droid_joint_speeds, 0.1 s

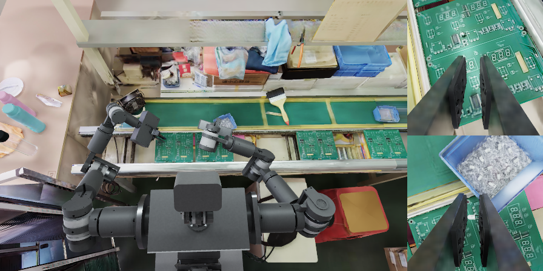R joints 155 -112 25 68 28 -111 -92, 449 -103 191, 37 -13 -92, -34 -94 0, 9. L joints -126 -81 122 -91 -64 99 63, 404 179 172, -17 -59 -79, -94 32 -4, 10. Camera -28 -3 1302, 37 -3 -93, -2 -100 2

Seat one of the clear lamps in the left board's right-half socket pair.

[0.03, -0.15, -0.59, 0.24, 0.49, 0.05, 0.53, 0.92, 0.00, 0.00, 0.00, 0.00, 0.00, 0.00, 0.00, 0.88]
